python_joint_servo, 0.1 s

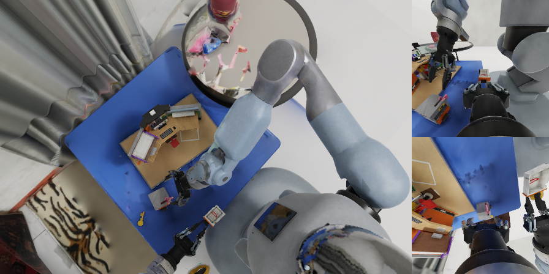R joints 25 73 -94 109 -77 11 -29, 351 153 124, 23 56 -80, -87 49 9, 80. L joints -7 -10 97 -107 -31 -31 29, 182 148 120, -5 -87 -49, -100 5 0, 21. Camera 267 52 1304, 10 -11 -99, -73 -69 0
right.servo_j([0.431, 1.269, -1.635, 1.894, -1.343, 0.200, -0.499])
right.gripper.move(0.080)
left.servo_j([-0.122, -0.169, 1.697, -1.865, -0.546, -0.539, 0.501])
left.gripper.move(0.021)

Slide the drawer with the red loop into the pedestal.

right.servo_j([0.408, 1.289, -1.667, 1.856, -1.443, 0.160, -0.448])
right.gripper.move(0.082)
left.gripper.move(0.000)
